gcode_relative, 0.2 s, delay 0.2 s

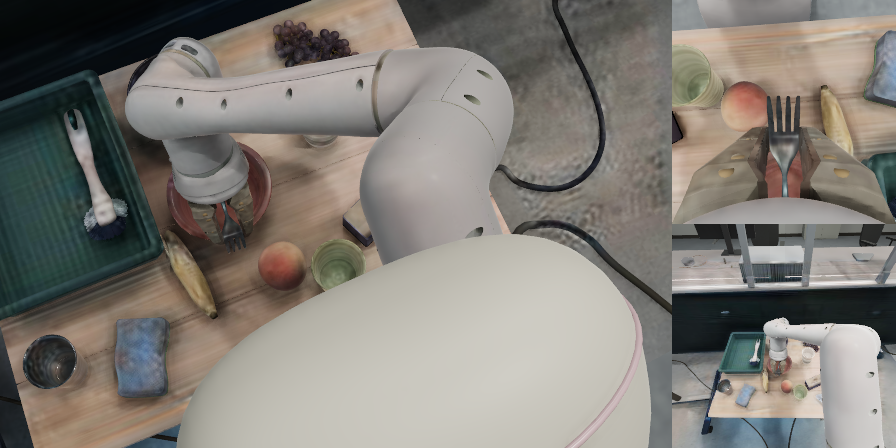R 492 31 135, -41 4 -91, 10 99 0, 26. Camera 122 33 1277, 27 -12 -96, -41 -91 0

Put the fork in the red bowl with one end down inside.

G91 G1 X0.2 Y0.1 Z-5.7 A0.0 B0.0 C0.0 S0.0
